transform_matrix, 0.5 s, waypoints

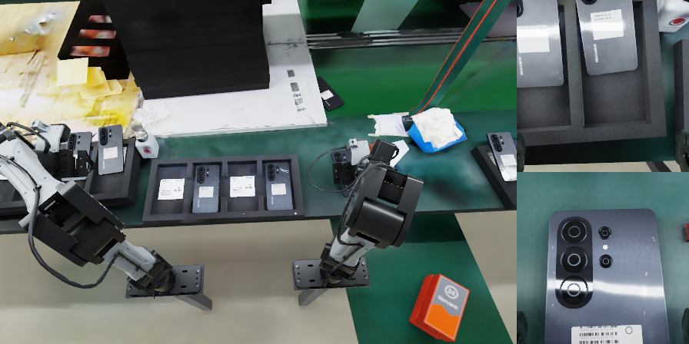R 320 -339 25, 61 5 -79, 8 -100 0, 97. L 268 451 201, 45 -2 -89, 0 -100 2, 97. Camera -157 -39 880, 49 0 -87, -4 -100 -2
right matrix: 0.790 0.084 0.607 0.320 0.068 -0.996 0.049 -0.339 0.609 0.002 -0.793 0.025; gripper: 0.097
left matrix: 0.893 -0.003 0.449 0.268 0.006 -1.000 -0.019 0.451 0.449 0.020 -0.893 0.201; gripper: 0.097

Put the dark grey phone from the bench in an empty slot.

right matrix: 0.784 0.101 0.612 0.323 0.073 -0.995 0.071 -0.339 0.616 -0.011 -0.788 0.015; gripper: 0.098
left matrix: 0.894 -0.003 0.448 0.268 0.007 -1.000 -0.021 0.451 0.448 0.022 -0.894 0.201; gripper: 0.098
